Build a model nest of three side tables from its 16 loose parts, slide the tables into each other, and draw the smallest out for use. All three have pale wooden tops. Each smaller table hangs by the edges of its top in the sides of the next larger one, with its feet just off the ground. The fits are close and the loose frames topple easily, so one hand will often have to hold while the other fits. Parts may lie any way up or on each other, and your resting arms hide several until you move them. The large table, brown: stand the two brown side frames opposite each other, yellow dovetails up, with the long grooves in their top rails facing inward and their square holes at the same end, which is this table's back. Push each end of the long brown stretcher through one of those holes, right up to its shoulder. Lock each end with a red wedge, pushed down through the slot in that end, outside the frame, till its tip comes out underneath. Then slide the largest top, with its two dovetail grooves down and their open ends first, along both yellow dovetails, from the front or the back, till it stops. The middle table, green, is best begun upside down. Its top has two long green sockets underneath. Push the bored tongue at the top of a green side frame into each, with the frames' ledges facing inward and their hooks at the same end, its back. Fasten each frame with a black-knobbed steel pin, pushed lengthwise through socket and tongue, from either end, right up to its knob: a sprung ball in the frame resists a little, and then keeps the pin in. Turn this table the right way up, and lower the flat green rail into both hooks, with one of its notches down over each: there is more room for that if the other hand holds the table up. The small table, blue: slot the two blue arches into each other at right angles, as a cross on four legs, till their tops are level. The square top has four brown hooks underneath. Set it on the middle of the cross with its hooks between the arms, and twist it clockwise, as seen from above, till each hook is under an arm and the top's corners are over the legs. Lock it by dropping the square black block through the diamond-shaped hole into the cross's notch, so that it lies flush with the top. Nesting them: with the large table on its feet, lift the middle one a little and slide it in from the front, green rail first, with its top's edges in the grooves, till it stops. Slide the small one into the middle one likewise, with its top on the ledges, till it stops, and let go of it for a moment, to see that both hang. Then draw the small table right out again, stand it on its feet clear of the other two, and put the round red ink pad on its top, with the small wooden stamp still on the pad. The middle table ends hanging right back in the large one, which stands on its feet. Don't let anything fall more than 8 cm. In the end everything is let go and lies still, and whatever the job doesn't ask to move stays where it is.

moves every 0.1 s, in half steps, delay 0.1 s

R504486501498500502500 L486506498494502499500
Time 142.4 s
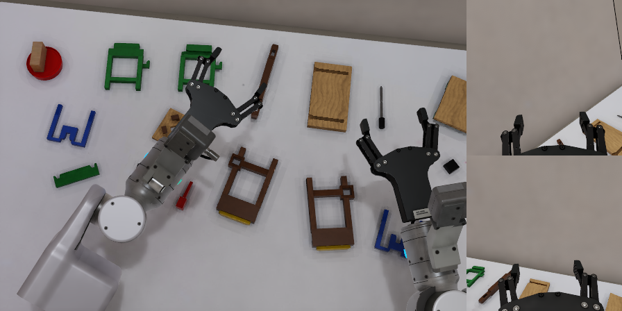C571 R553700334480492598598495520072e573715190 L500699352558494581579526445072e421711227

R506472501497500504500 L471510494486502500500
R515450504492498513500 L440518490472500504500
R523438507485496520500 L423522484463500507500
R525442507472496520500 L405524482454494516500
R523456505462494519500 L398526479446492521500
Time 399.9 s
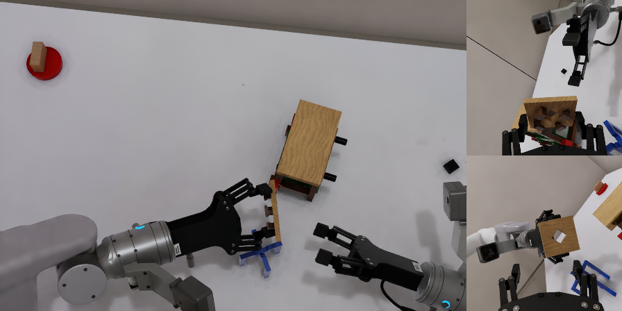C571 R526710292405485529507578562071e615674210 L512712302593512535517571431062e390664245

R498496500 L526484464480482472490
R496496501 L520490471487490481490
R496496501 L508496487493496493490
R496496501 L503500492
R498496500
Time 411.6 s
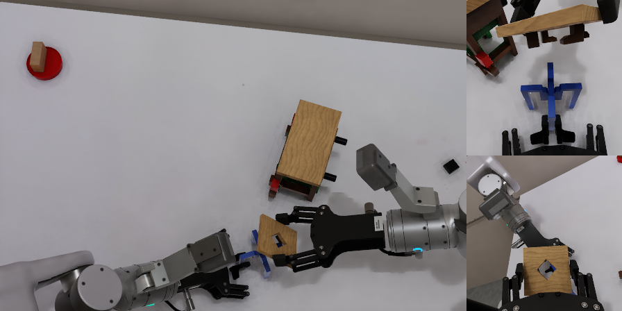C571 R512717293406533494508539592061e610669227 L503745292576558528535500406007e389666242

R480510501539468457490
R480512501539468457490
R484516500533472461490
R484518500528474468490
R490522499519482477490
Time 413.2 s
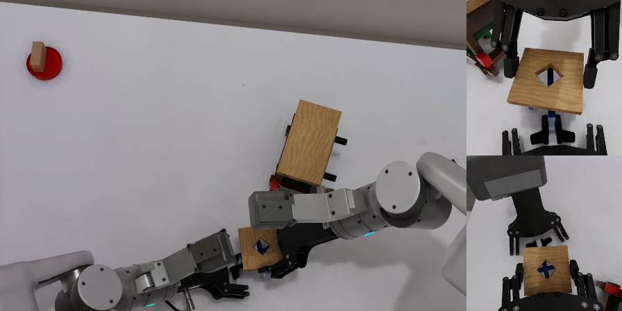C571 R507728293436577491486500599061e604659239 L503745292576558528535500406007e389666242

R500502500
R500504500
hold
R500504502
R500504502
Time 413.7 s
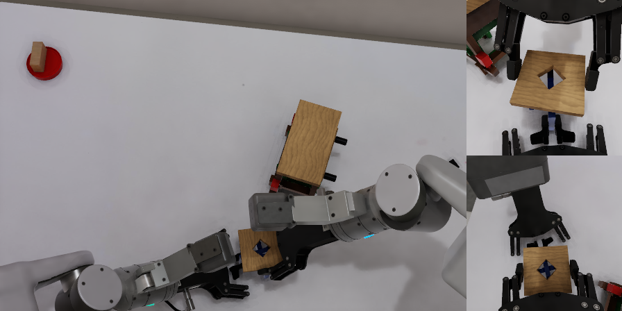C571 R507728292436576491487501599061e604659239 L503745292576558528535500406007e389666242

R502506502
R500506500
R500506500
R500508500
R500510500
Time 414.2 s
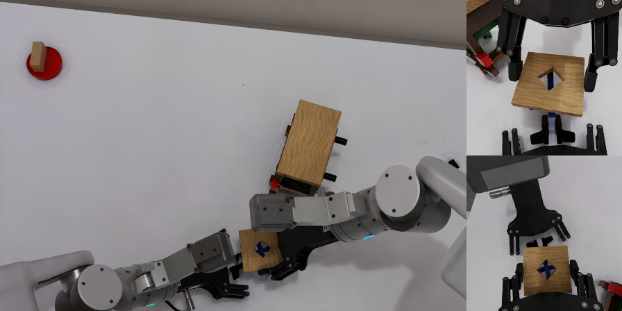C571 R508729293436576491487501599061e604660239 L503745292576558528535500406007e389666242

R500512500
R500512502
R500508502
R498506500
R498504500500508500490
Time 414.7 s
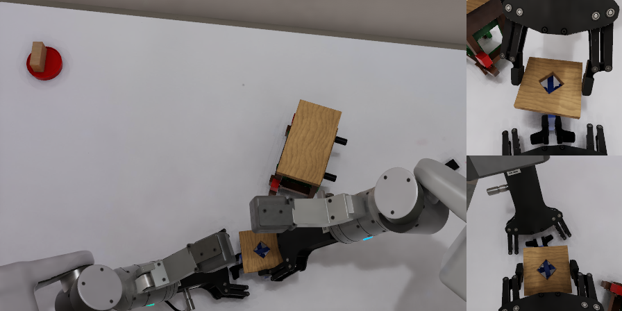C571 R508732293436576491487501599061e604661238 L503745292576558528535500406007e389666242

R500504500500516500490
R502502500500528500490
R502502500500536500490
R501502496498538500490
R501502496498538500490
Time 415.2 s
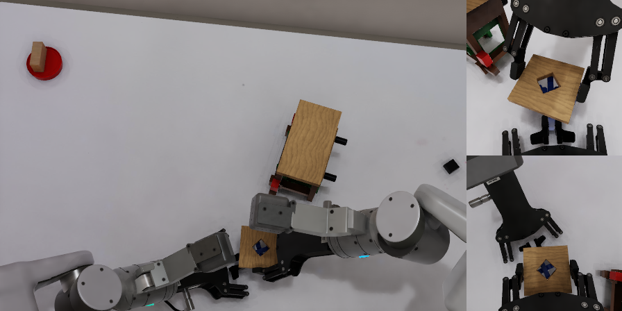C571 R507732294436576507510500599061e607663234 L502745292576558528535500406007e389666242

R501502496500534500490
R501502496500532500490
R501502496498526500490
R501504496498520500490e500528482
R502502498500518500490e498528484
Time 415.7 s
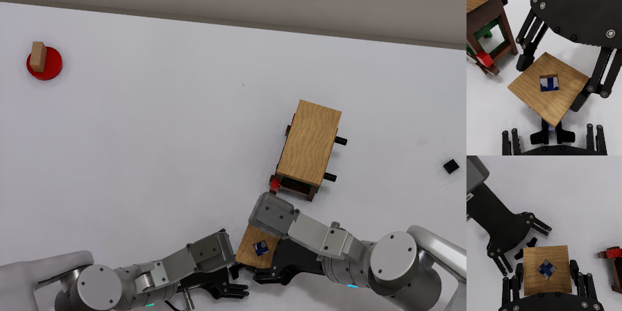C571 R507732294440576525539500592061e610668227 L502745292576558529535500406007e389666242

R500502498500518500490
R500502498498514500490
R500502498498510500490
hold
hold
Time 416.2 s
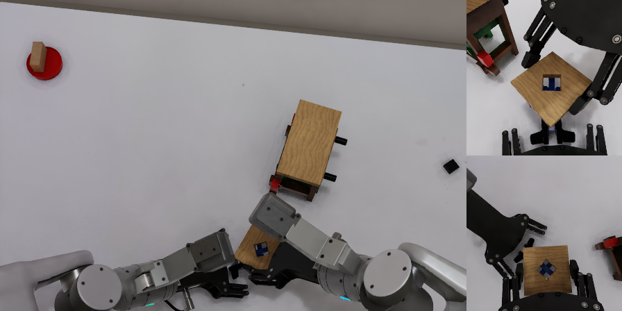C571 R508732293443576532550501587061e609673225 L502745292576558529535500406007e389666242

hold
hold
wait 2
R500502500500500500514 L500500498500500500540
R500502500500500500511 L500498498500500500540
R500502500500500500509 L496500501500500500540
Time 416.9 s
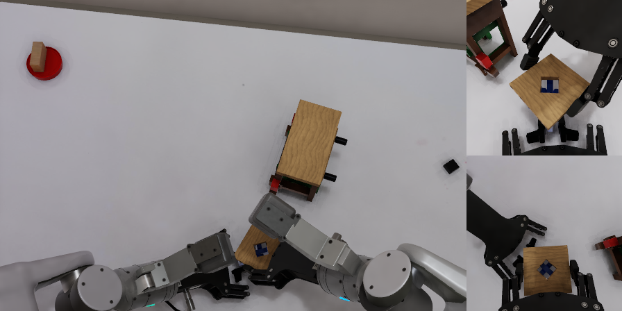C571 R508732293444576532550501587065e609673225 L503745291577557528534500406025e389665242

L490504503500500502537
R504496499 L484502504500498502524
R508490497 L480498503500498502512
R517478492 L471490498
R523468489 L463484495
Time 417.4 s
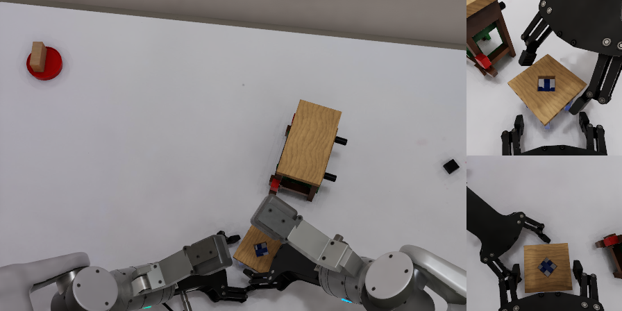C571 R509731292444576531550501587071e610672223 L502743290577557527534500406072e387664240

R538466495500502498500 L462470503501500504500
R548468500 L465458509501504504500
R571480519499508496500 L481440537503512506500
R587492535499514496500 L492432558501516510500
R610508552497520494500 L510418591504524514500
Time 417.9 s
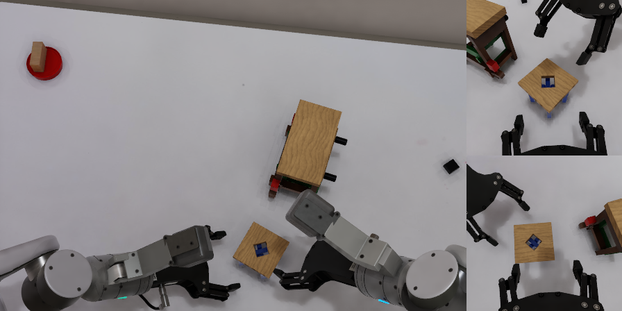C571 R521726293446578532553502585071e615666217 L496733291578560520526499403072e385658237

R623518562495522495500 L523414610504532516500
R628520568497522494500 L532422633506536517500
R630524567495522493500 L533440641506538517500
R630524566495524493500 L535468639504536518500e631496622
R630522567495524493500 L534488633502534518500e658498610
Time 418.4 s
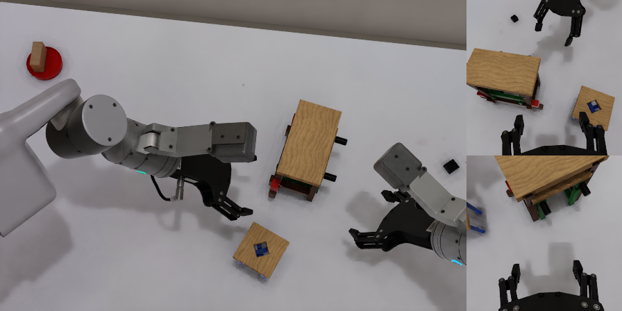C571 R552731308457582538568502573071e618662213 L504716316570571493489501401072e403655260

R630524566495522493500 L532506605500524514500
R628522568495522495500 L523518586502516512500
R613520558495520495500 L511522549501508506500
R600516551497518494500e486512528 L504518528
R568510537497512496500e489512522 L494512513
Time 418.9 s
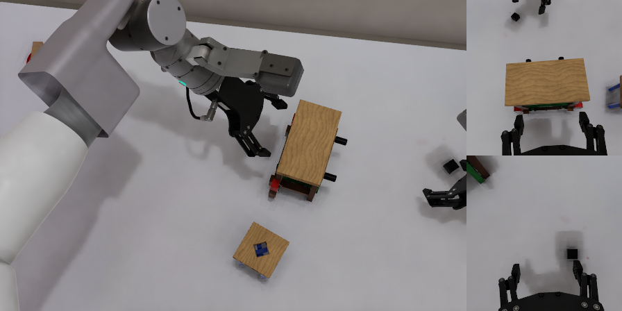C571 R583737324469586541580501560071e616662218 L512717335562576480469501405072e434655277

R546506524498510500500 L495508507e506488503
R520502512 L495506505e504486501
R509496507 L489506508503498506500
R499496504 L493502507
R498496502 L493502507
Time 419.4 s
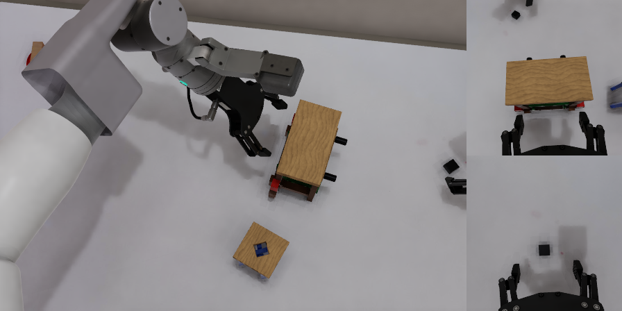C571 R591739328472587541584501555071e614663221 L512718335561577480468500405072e435654278

R500496502 L491504507
R500496502 L491504507
R500496502 L493502509
R500496502 L493502507
R500496502 L493504507
R500496502 L493504507
L493502507
L493502507
L493504507
L493504507
R498504502500500500460 L493502507
R497508504500500500460 L493502507
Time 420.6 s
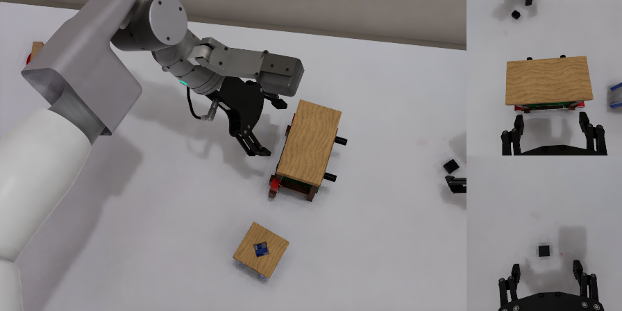C571 R591739328472587541584501555065e614663221 L512718335561577480468501405072e435654278

R493516507500500500471 L493504507
R493524509500500498490 L493504507
R491530509 L493502507
R491530507 L493502507
R493530507 L493504507
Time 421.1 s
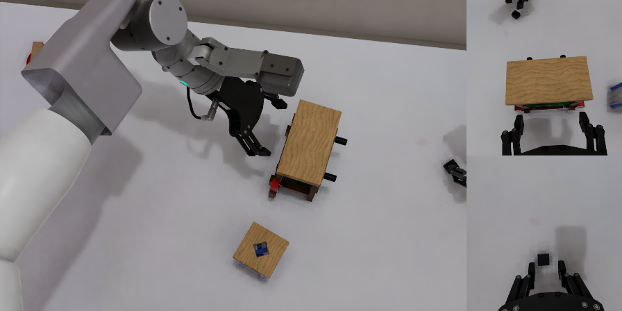C571 R590742331472586542583500555030e612665224 L512718335561577480468501405072e435654278

R493528507 L493504507
R494522503 L493502507
R498516500 L493502507
R500510498 L493504507
R498506498 L493504507
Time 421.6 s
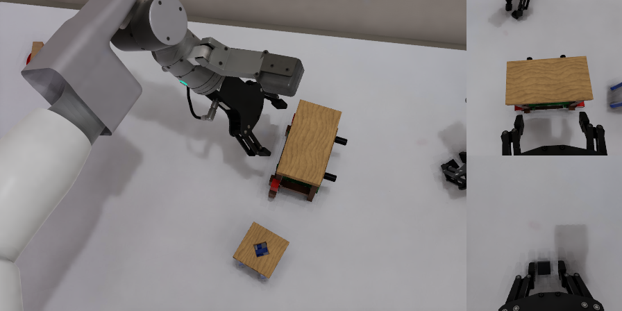C571 R589746333472586542584500555030e611667226 L512718335561577480468501405072e435654278

R498506498 L493502507
R497504496 L493502507
R499504496 L493504507
R499504496 L493504507
R501506496 L493502507
R501506496 L493502507
R499504496 L493504507
R500504498 L493504507
R502504498 L493502507
R501504496 L493502507
R499504496 L493504507
R499504496 L493504507
R500504498 L493502507
R500504498 L493502507
R500504498500500500470 L493504507
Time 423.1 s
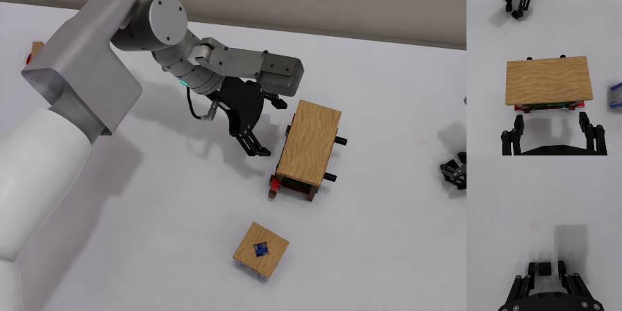C571 R588747333472587542583500555030e610667226 L512718335561577480468501405072e435654278

R500506498500500500470 L493504507
R500506498500500500483 L493502507
R500506498498500500484 L493502507
R500500498498500500484 L493504507
R500492498 L493504507
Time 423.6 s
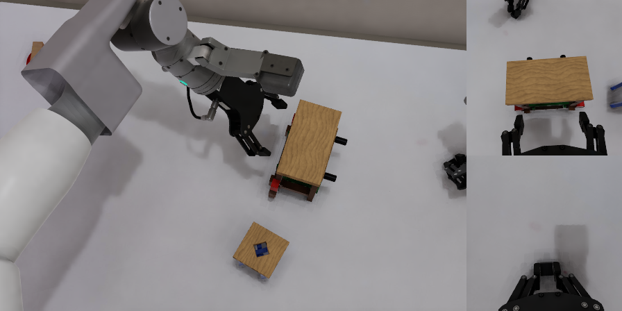C571 R588747333472586542583500555017e611667226 L512718335561577480468501405072e435654278

R485478490500494500490 L493502507
R472468486500488500490 L493502507
R442464471500474500490 L493504507
R416462461500464500490 L493504507
R390464448500454500490 L493502507
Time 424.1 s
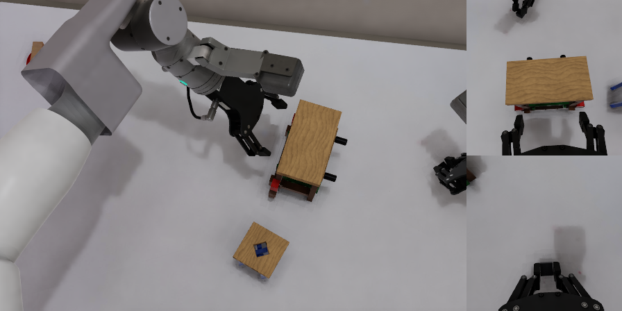C571 R579740328467587537575500566017e612664225 L512718335561577480468501405072e435654278

R375466440500446500490 L493502507
R369468437500442500490 L493504507
R371470438500442500490 L493504507
R367470437500442500490 L493502507
R369468437500444500490e478500535 L493502507
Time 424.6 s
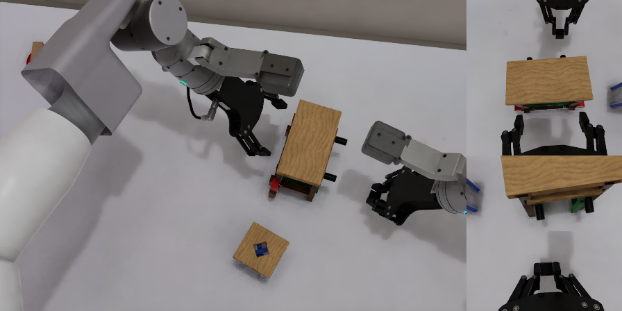C571 R548732313453587517535501594017e612660228 L512718335561577480468501405072e435654278

R369468437500444500490e472502544 L493504507
R367468439502444502490 L493504507
R384478445502450502490 L493502507
R401488451500456500490 L493502507
R431500465500470500490 L493504507
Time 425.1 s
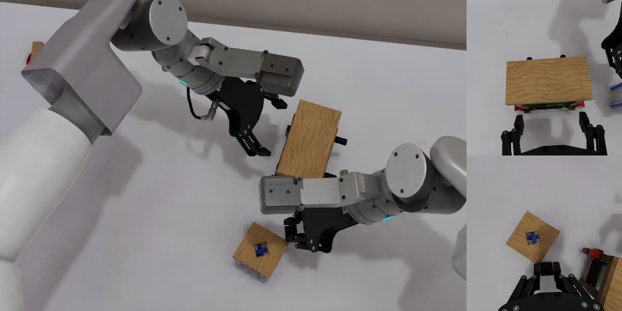C571 R516725297450587493487500599017e604659239 L512718335561577480468501405072e435654278

R453508478500480500490 L493504507
R481514490500490498490e486486516 L493502507
R493516495e493482509 L493502507
R504510501 L493504507
L493504507
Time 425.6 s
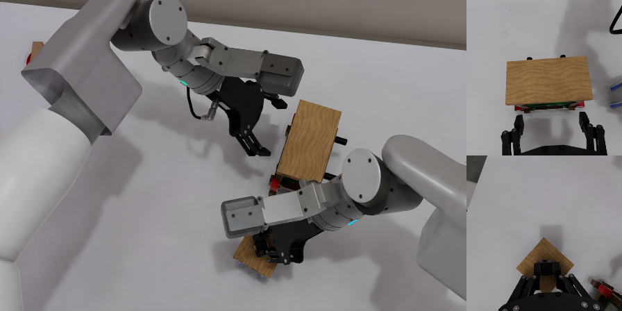C571 R508727293452587487474500597017e599657245 L512718335561577480468501405072e435654278

L493502507
L493502507
L493504507
L493504507
L493502507
L493502507
L493504507
L493504507
L493502507
L493502507
L493504507
R500502500 L493504507
R500504500 L493502507
R500508500 L493502507
R500510498 L493504507
R500512498 L493504507
R500512498e498490502 L493502507
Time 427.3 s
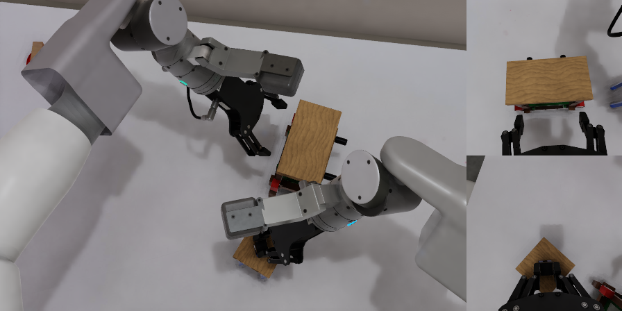C571 R508729293452587487474500597017e598657245 L512718335561577480468501405072e435654278

R500510498e499486504 L493502507
R504506499 L493504507
R504504499 L493504507
R502504500 L493502507
R502504500 L493502507
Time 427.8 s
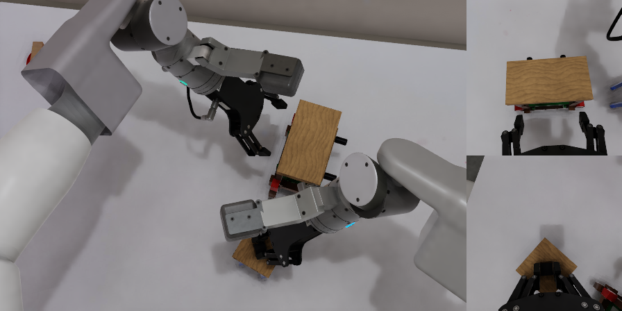C571 R507730293452587487474500597017e598656246 L512718335561577480468501405072e435654278

R502504500 L493504507
R502504500 L493504507
R504502499 L493502507
R504502499 L493502507
L493504507
L493504507
L493502507
L493502507
L493504507
L493504507
L493502507
L493502507
R502502500500500500514 L493504507
R502500500500500500512 L493504507
R502500500498500500510 L493502507
L493502507
R502496500 L493504507
R506490499 L493504507
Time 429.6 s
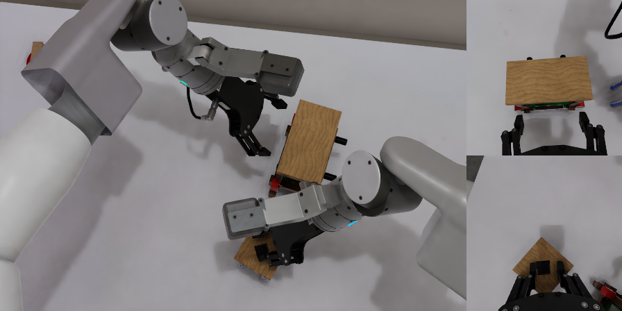C571 R508729293452587487474500597027e598655245 L512718335561577480468501405072e435654278

R512476502e508476497 L493502507
R515464506e509468495 L493502507
R515456508499504504500 L493504507
R517454504495510509500 L493504507
R512460500486520518500 L493502507
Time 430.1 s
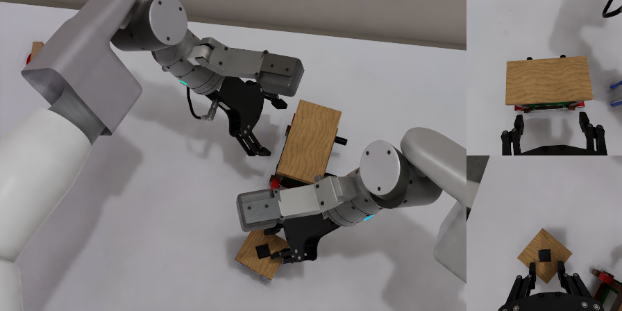C571 R513724293451586486477503597028e601652243 L512718335561577480468501405072e435654278

R507468495479528527500 L493502507
R507486491472538534500 L493504507
R505492489469546536500 L493504507
R502500486465546539500 L493502507
R502500486465546541500 L493502507
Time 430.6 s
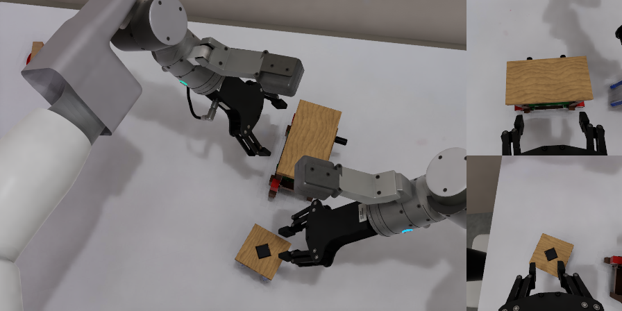C571 R515719291425565488506524597028e609657232 L512718335561577480468501405072e435654278

R504506487465546539500 L493504507
R504506485465546539500 L493504507
R502508486465546541500 L493502507
R504510485465546541500 L493502507
R504512485465546539500 L493504507
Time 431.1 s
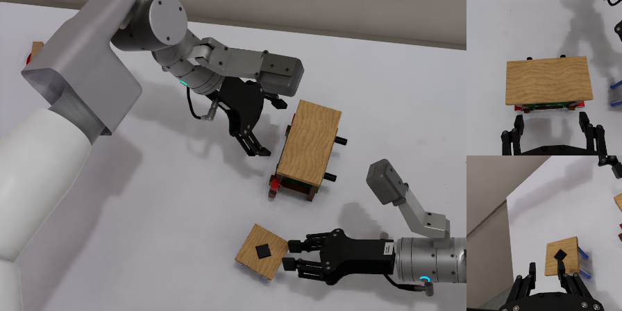C571 R517721289406532510529560574028e616666216 L512718335561577480468501405072e435654278

R504514485465546539500 L493502507
R504516485465546539500 L493502507
R504520483463546539500 L493504507
R504522483463546541500 L493502507
R504526483463546541500 L493502507
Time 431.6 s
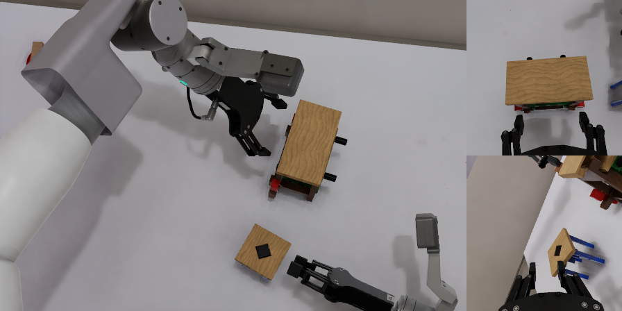C571 R519725286411507546526590536028e617671203 L512718335561577480468501405072e435654278

R504528487465542537500 L493504507
R498526488468540534500 L493502507
R494518497475532527500 L493502507
R490514497481522523500 L493504507
R491504507492514513500e486528486 L493502507
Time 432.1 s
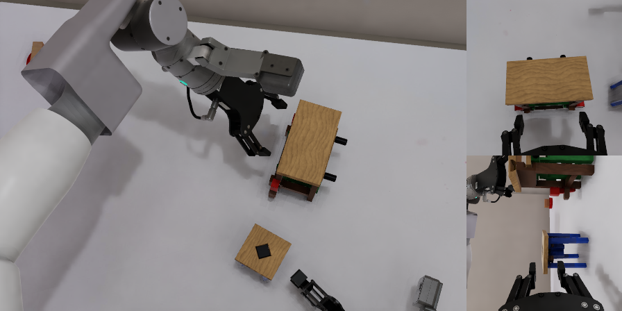C571 R521732284432501573504600503028e615678198 L512718335561577480468501405072e435654278

R489498510497506506500e488522487 L493502507
R497494510 L493504507
R499494506 L493504507
R499496506 L493502507
R499496506 L493502507
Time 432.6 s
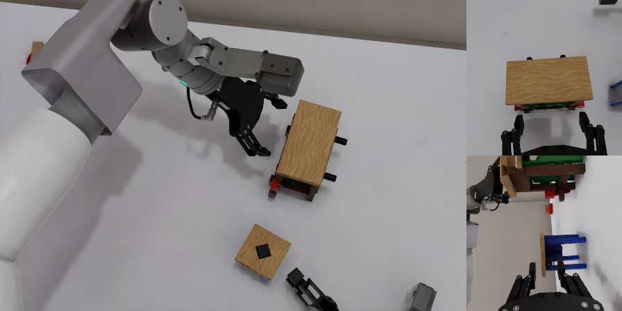C571 R519733285435500576500600500028e614681196 L512718335561577480468501405072e435654278

R499494506 L493502507
R501494506 L493502507
R501494506 L493502507
R499494506 L495502507
R499494506 L497502504
R501494506
R501494506
R499494506
R499494506
R497494508500502502487
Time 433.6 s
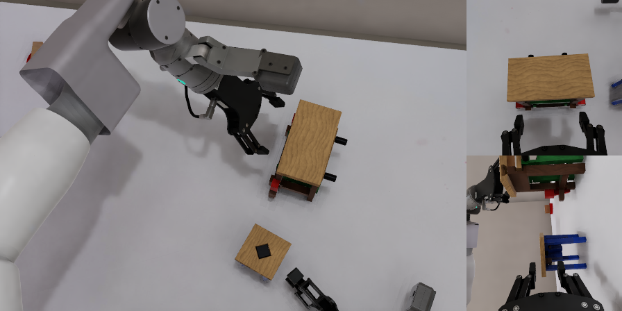C571 R519733285435500576500600500028e613682196 L511718336561577481469501405072e435654278

R493494511500502502487
R487494522500502502492
R482494529
R484490530
R486492530e486524500
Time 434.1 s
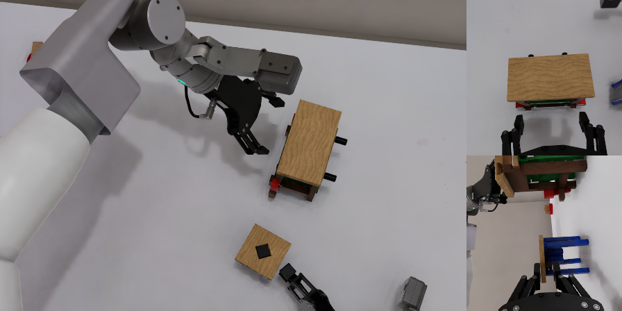C571 R516733287435500576500600499016e612684198 L511718336561577481470501405072e435654278

R491492523e487520496
R496494513
R499496508
R499496506
R501496506
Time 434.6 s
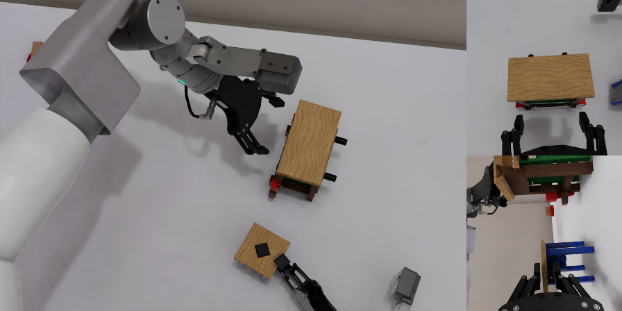C571 R514732290436500577500600500016e610687198 L511718336561577481470501405072e435654278

R499494506
R501496504
R501496504
R501496504
R501496504
R501496504
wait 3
R498498500502500500484
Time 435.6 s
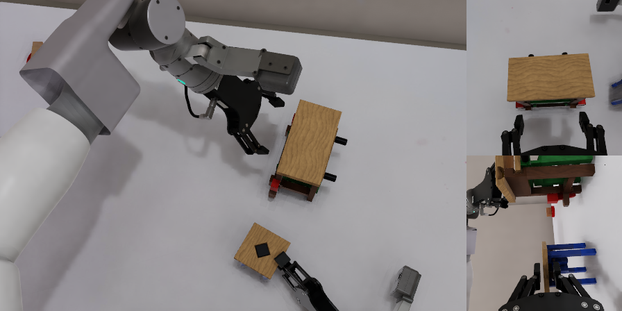C571 R514732291436500577499600500016e610687198 L511718336561577481470501405072e435654278

R500500500502500500484
R500502500500500500493
R500502500500500500494
R500502500500500500494
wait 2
R506494497
R511488494
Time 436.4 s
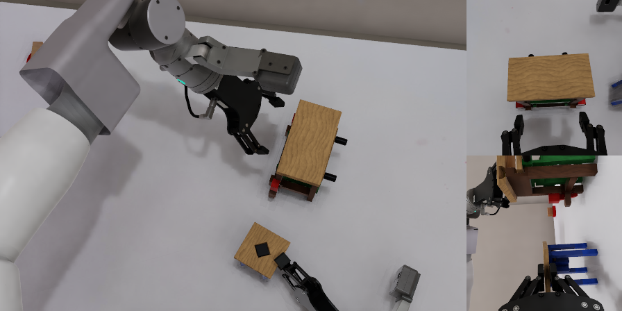C571 R514732291436499577499600501007e610686198 L511718336561577481470501405072e435654278

R536476495500496500494
R556468497500490500494
R587468519502488498494
R605472532502486498494e524452483
R621488563504488497494e510478499
